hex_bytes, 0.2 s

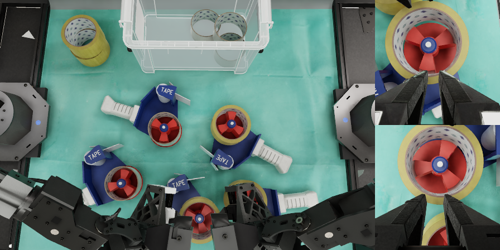R 66 573 -98, -53 84 -8, -16 0 99, 13. L -18 569 -102, 58 81 -8, -14 1 -99, 10. Camera 687, -1 98 19, 100 1 0

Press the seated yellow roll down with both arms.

7EF7FA8157F87FD805D0D7DB7F78168097F17FCD46
